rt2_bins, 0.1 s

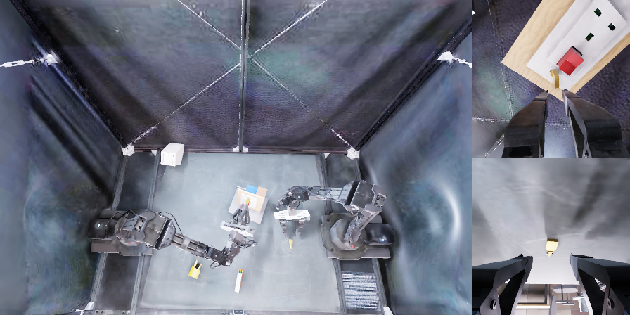R 0 -230 42, -62 -7 -78, 10 -99 0, 41. L 79 -15 198, 94 -34 -1, 25 71 -66, 15. Camera -219 18 1251, 44 0 -90, 2 -100 1

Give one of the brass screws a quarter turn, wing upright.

0 128 128 128 128 128 128 74 131 127 128 127 128 129 188
